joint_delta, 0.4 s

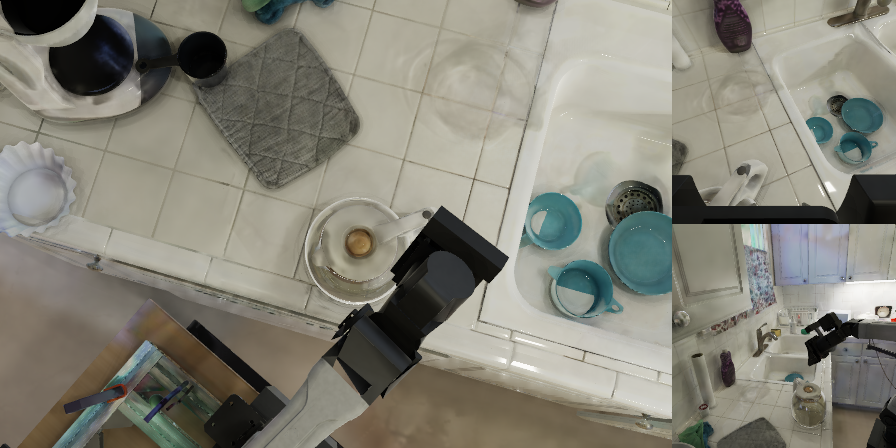R joints -4 72 67 -36 -7 -3, 344 -7 210, 77 6 -64, 5 -100 -3, 39. Camera 148 -1 1252, 14 12 -98, 66 -75 0

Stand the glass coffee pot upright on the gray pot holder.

R352546374668177261503
